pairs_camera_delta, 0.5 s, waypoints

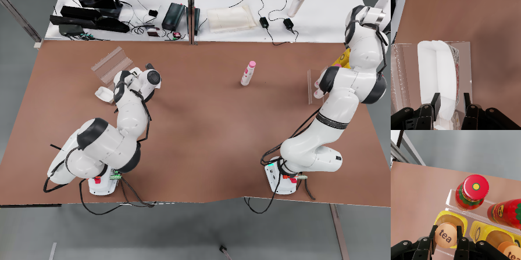R 955 -490 1163, 31 27 91, 18 92 -34, 30. L -363 -292 1240, -47 -13 87, 55 73 41, 34. Camera 1213, 1 -35 -94

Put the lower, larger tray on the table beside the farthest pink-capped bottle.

R: position x=+6 y=-6 z=-14 rotation rx=-0.6 ry=+1.1 rz=-0.5 grip=-30 | L: position x=+20 y=-7 z=-3 rotation rx=-0.4 ry=+1.2 rz=-0.4
